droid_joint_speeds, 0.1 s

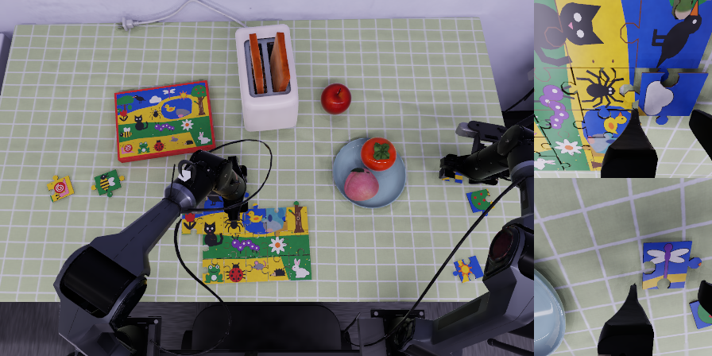R joints -27 118 -82 2 59 -16, 355 -474 29, 0 1 -100, -21 -98 -1, 65. L joints -32 115 -78 -12 51 -117, 323 52 23, 0 -21 -98, 100 2 0, 55. Camera 149 -3 848, 25 -1 -97, -2 -100 0

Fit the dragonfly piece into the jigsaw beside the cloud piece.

[0.03, 0.04, 0.09, -0.03, -0.15, -0.01, 0.35, -0.02, 0.00, 0.03, 0.00, -0.03, -0.01, 0.51]
